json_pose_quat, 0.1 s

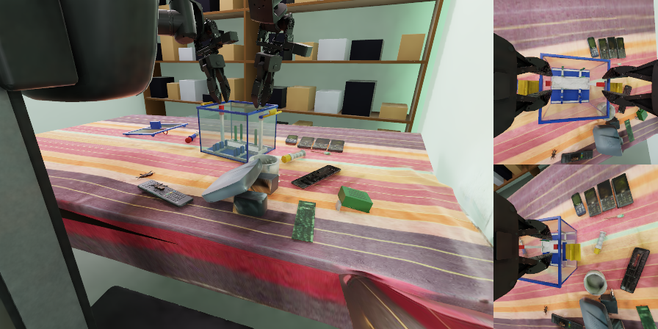R 506 -184 181, 6 20 -98, -96 29 0, 35. L 555 -23 181, -9 -30 -95, -96 29 0, 35. Camera -361 -415 321, 88 28 -38, 31 -95 0
{"right": {"position": [0.506, -0.184, 0.181], "rotation": [0.082, -0.594, 0.798, 0.061], "gripper": 0.035}, "left": {"position": [0.555, -0.023, 0.181], "rotation": [0.126, 0.589, -0.793, 0.096], "gripper": 0.035}}

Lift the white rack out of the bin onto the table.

{"right": {"position": [0.506, -0.184, 0.173], "rotation": [0.082, -0.593, 0.798, 0.061], "gripper": 0.034}, "left": {"position": [0.554, -0.023, 0.173], "rotation": [0.126, 0.588, -0.794, 0.096], "gripper": 0.034}}
